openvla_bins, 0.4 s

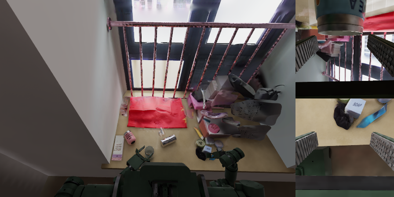R 499 446 1051, 2 44 90, 100 5 -4, 85. L 7 442 1179, 63 -34 70, -76 -46 46, 83. Camera 1304, 0 -67 -74

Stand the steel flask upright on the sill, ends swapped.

128 128 128 128 128 128 255 118 120 102 128 128 128 255
